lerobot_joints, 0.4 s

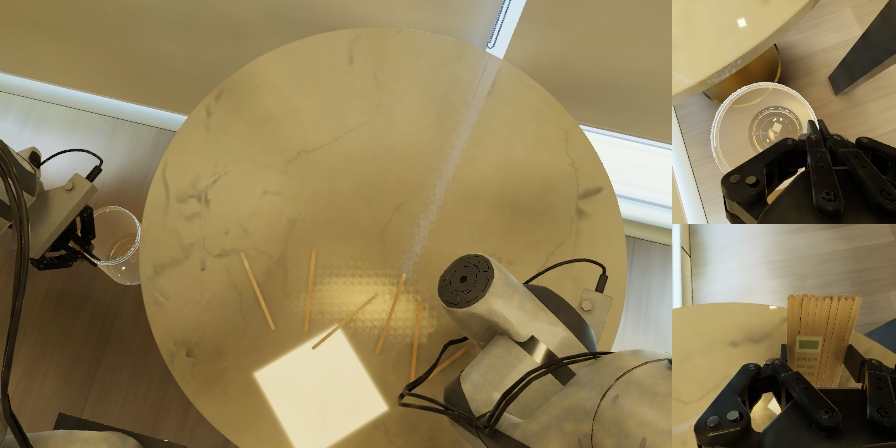R joints 16 -1 5 -159 -40 134 -25, 298 -285 67, -9 -54 -84, -98 18 -1, 60. L joints 21 26 10 -140 -33 139 -9, 323 466 -36, -17 -42 -89, -93 36 1, 5. Camera 116 -9 1099, 31 8 -95, 24 -97 0
{"right_j1.pos": 16.5, "right_j2.pos": -0.8, "right_j3.pos": 5.2, "right_j4.pos": -159.5, "right_j5.pos": -40.4, "right_j6.pos": 133.7, "right_j7.pos": -24.7, "right_grip.pos": 69, "left_j1.pos": 20.9, "left_j2.pos": 26.0, "left_j3.pos": 10.1, "left_j4.pos": -140.3, "left_j5.pos": -33.3, "left_j6.pos": 139.4, "left_j7.pos": -9.1, "left_grip.pos": 5}

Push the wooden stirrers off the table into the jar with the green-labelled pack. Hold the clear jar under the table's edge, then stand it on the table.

{"right_j1.pos": 16.6, "right_j2.pos": -0.3, "right_j3.pos": 5.2, "right_j4.pos": -158.9, "right_j5.pos": -40.4, "right_j6.pos": 133.7, "right_j7.pos": -24.7, "right_grip.pos": 24, "left_j1.pos": 21.0, "left_j2.pos": 25.0, "left_j3.pos": 10.2, "left_j4.pos": -141.4, "left_j5.pos": -33.5, "left_j6.pos": 139.8, "left_j7.pos": -9.0, "left_grip.pos": 1}
